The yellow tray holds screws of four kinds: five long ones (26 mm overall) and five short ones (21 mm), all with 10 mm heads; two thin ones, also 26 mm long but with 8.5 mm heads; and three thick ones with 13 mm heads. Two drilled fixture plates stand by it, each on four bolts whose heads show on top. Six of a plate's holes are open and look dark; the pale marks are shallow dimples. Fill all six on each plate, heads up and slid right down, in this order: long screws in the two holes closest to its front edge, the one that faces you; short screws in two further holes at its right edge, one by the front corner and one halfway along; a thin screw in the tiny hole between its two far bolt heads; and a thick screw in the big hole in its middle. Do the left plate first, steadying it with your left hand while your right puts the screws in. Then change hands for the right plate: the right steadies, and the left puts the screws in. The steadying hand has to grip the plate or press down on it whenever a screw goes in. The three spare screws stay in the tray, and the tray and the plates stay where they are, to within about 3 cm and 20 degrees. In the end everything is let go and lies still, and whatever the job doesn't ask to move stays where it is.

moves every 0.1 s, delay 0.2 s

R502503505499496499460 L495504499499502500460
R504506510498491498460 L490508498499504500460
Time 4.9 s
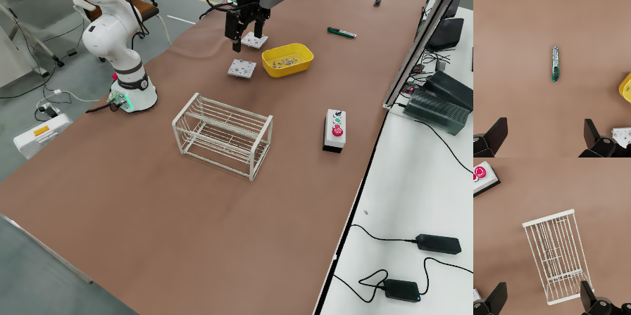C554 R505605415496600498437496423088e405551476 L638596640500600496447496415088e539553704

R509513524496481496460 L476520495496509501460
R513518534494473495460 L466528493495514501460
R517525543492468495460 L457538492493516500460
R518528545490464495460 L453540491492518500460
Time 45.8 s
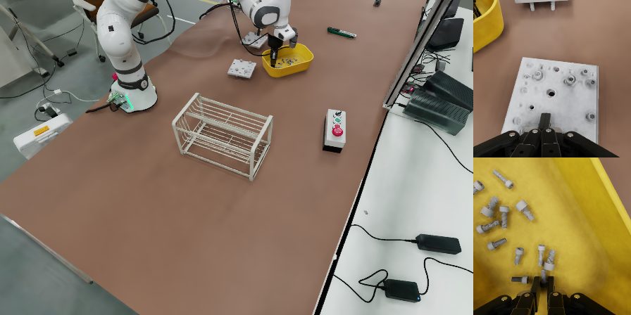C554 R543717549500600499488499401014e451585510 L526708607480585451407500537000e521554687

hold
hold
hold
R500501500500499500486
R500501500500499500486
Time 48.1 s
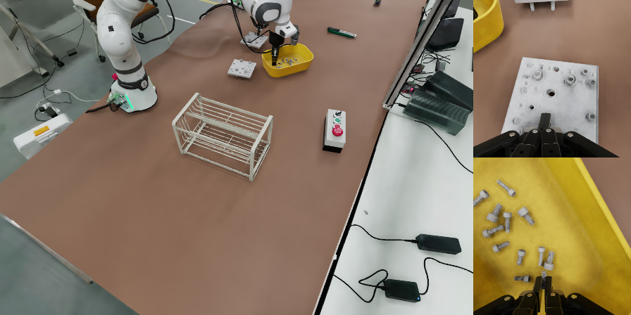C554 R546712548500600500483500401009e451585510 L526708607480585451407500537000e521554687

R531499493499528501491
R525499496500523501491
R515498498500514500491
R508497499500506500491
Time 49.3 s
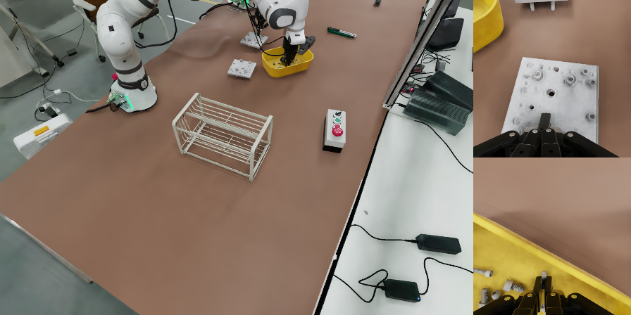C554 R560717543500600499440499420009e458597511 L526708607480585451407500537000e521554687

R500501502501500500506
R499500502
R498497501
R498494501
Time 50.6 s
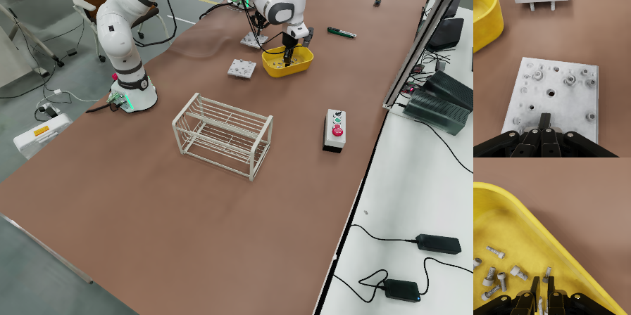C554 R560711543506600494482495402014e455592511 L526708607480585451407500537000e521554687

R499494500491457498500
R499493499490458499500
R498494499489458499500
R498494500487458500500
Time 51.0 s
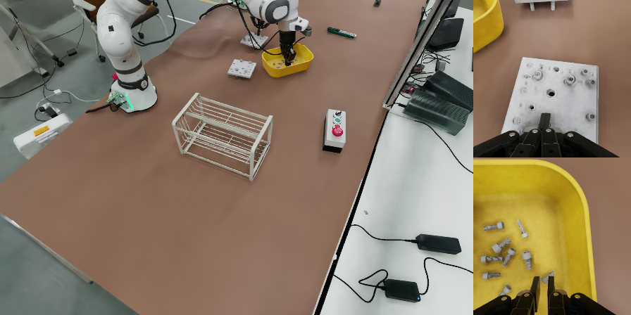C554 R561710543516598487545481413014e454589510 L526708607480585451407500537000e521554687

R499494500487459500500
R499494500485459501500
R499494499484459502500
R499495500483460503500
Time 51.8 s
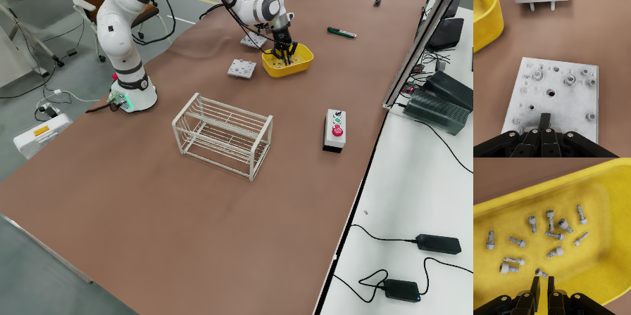C554 R561708543534590474592473529014e452586511 L526708607480585451407500537000e521554687

R499494499482468505500
R499494498485476504500
R499495499488482503500
R499495500493489502500
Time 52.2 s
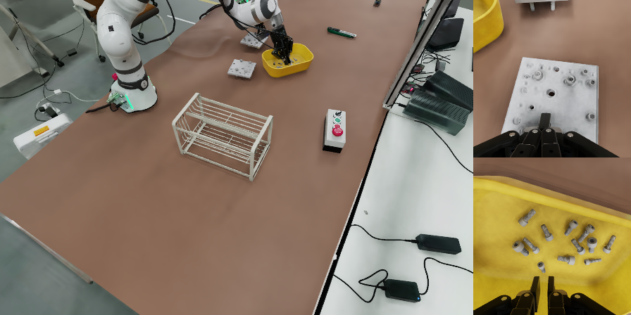C554 R561708543542585469568493573014e451585511 L526708607480585451407500537000e521554687

R499495499497495501500
R499496498
R499496499
R499496500
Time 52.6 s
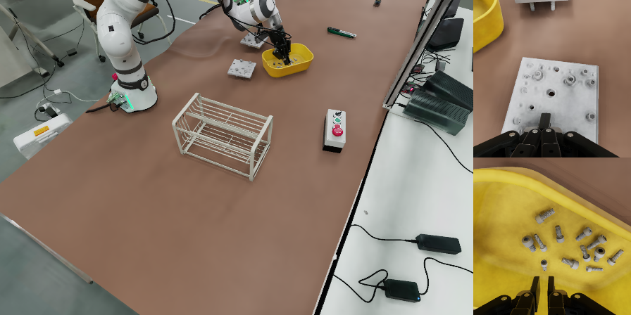C554 R561708543543584468560500580014e450585511 L526708607480585451407500537000e521554687

R500496500
R500496500
R499498499
hold
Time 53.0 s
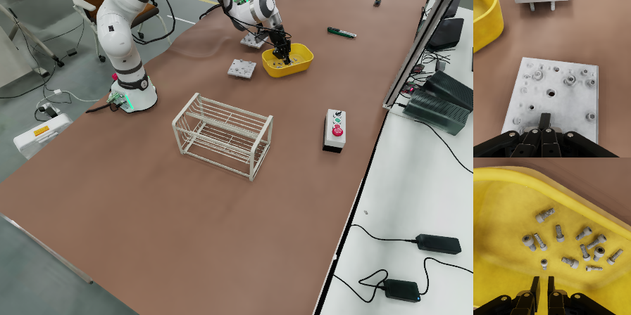C554 R561707543544584468560500580014e450585511 L526708607480585451407500537000e521554687

hold
hold
hold
hold
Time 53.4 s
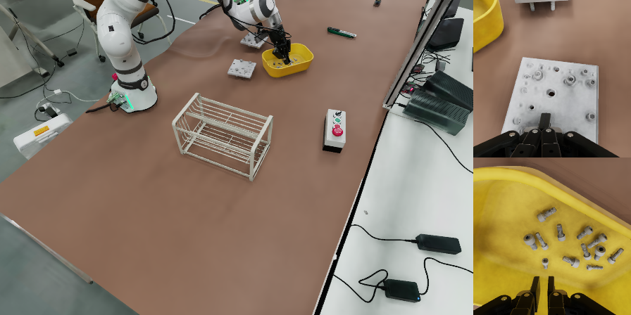C554 R561707543544584468560500580014e450585511 L526708607480585451407500537000e521554687

hold
R500506500
R501512499500501500500
R502515499
R504513500
R503510500
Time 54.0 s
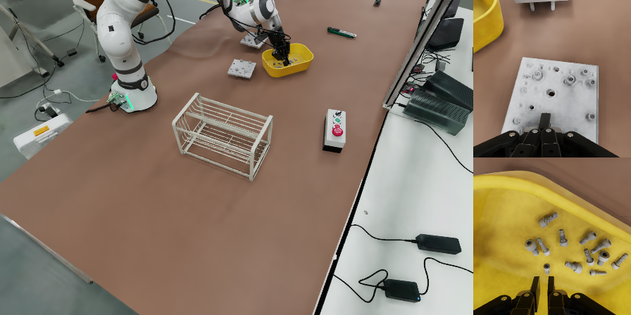C554 R560711542543584467560500580014e451586512 L526708607480585451407500537000e521554687

R502509501
R502507501
R502506501
R502504500
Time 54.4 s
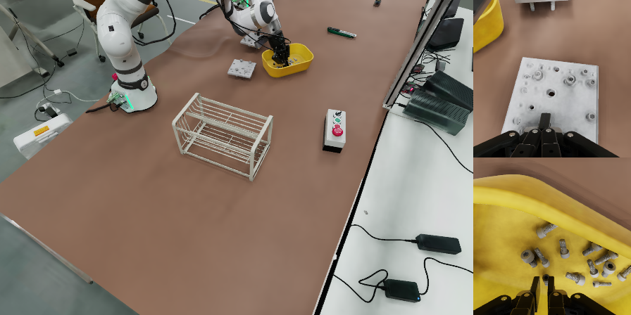C554 R560715542543584467560500580014e453589512 L526708607480585451407500537000e521554687

R502503500
R502501500
R502500501
R502500501
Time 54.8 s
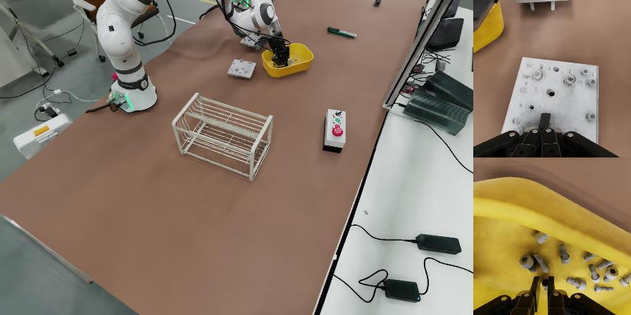C554 R561715543543584467560500580014e453589512 L526708607480585451407500537000e521554687

hold
hold
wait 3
R500500500500500500486
R500501500500500500486
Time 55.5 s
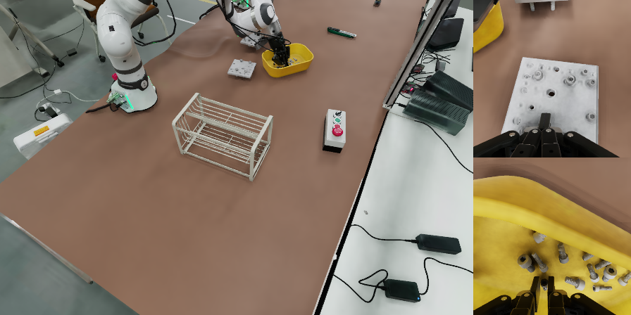C554 R561716543543584467560500580014e453590513 L526708607480585451407500537000e521554687

R500500500500500500488
R500500500500500500491
R499494500500501500491
R499487501500501501491
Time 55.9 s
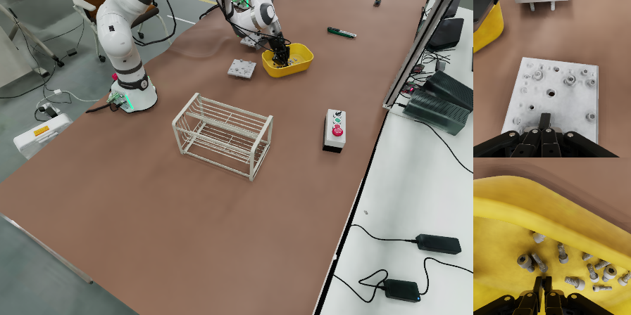C554 R561716543543584467560500580009e453589513 L526708607480585451407500537000e521554687

R491471507503503506491
R482461513507505511491
R470461521513509520491
R463469527518513526491
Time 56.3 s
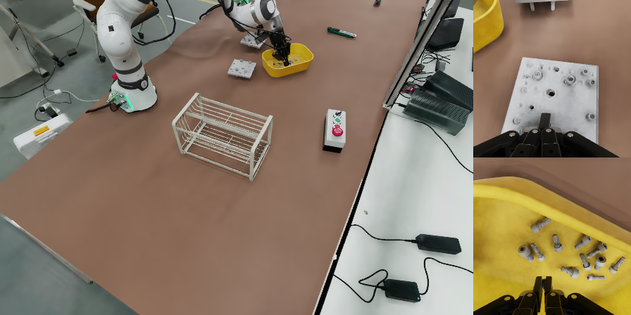C554 R559706546536588470564500577008e451586510 L526708607480585451407500537000e521554687

R460479535522515529491
R460483536524515528491
R457490538527516525491
R458492538529517521491
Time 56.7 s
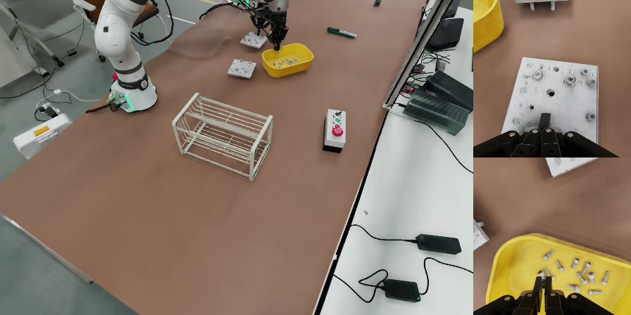C554 R542695559495600496579507561008e451582501 L526708607480585451407500537000e521554687

R457496538532516516491
R456500539534517512491
R459506534532516509491
R462509531530514507491
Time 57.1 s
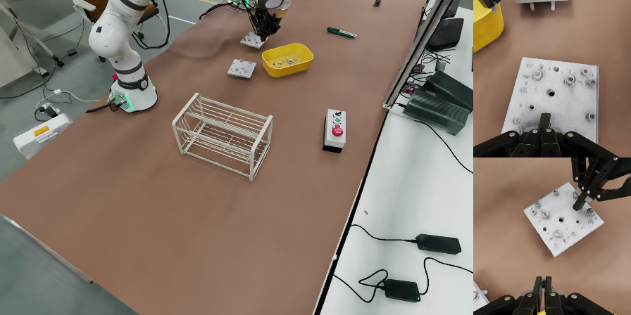C554 R525694576475586544591505541008e453582489 L526708607480585451407500537000e521554687

R474513525521509504491
R482517516513505502491
R492510510505502501492
R497504506
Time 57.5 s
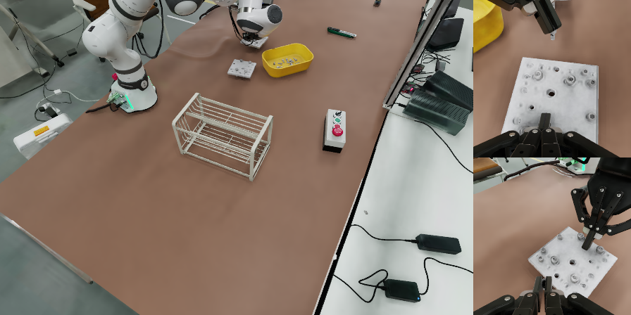C554 R514701585478567571596502528008e455586476 L526708607480585451407500537000e521554687

hold
hold
hold
hold
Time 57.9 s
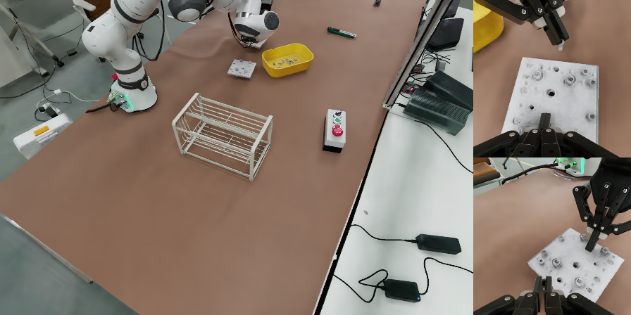C554 R513702586478565573596502527008e456589476 L526708607480585451407500537000e521554687

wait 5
R505502507500499500492 L500502501
R510504514 L500502502
R512507516 L500503503
R508508511500499500492 L500504504
R504506501 L500505505
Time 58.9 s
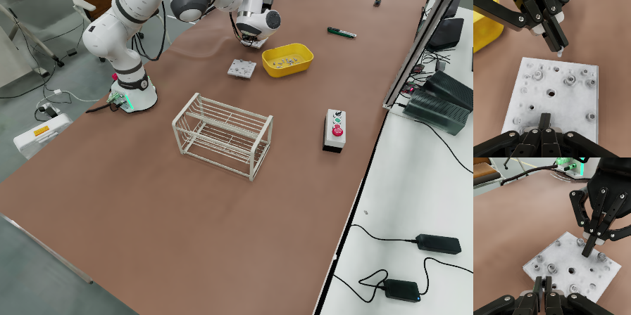C554 R516703591478565573596501528008e458590477 L526708607480585451407500537000e521554687

R503505496 L500506506
R499504498 L500506506
R497503501 L500506506
R500502501 L500506506
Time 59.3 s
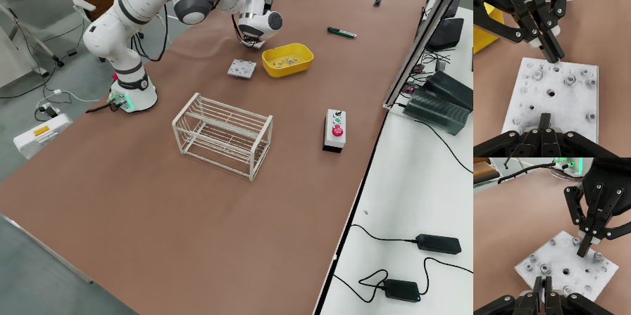C554 R516704591477565573596501529008e459592479 L526708607480584450407500537000e521554687

R505502499 L500506506
R503502500 L500506506
R498503503 L500506506
R499503502 L500506506
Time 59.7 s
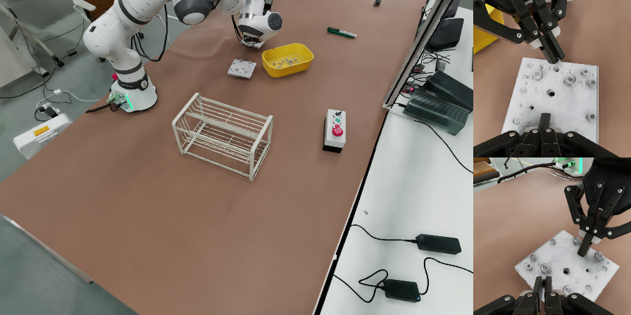C554 R517705591477565573596501529008e459593479 L526708607480584450407500537000e521554687

R504502499 L500506506
R503501499 L500506506
R499502502 L500506506
R500502503 L500506506
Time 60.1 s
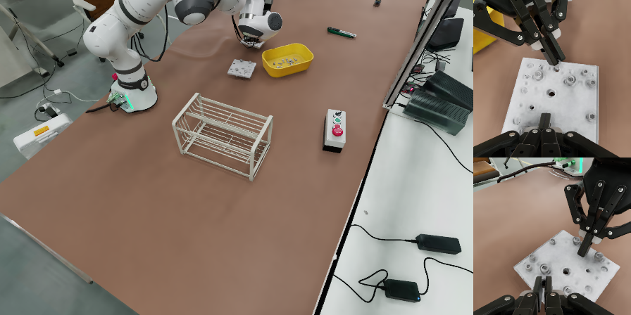C554 R517705591477565573596501529008e459593479 L526708607480584450407500537000e521554687

R504502500 L500506506
R504502498 L500506506
R500504499 L500506506
R498503501 L500506506
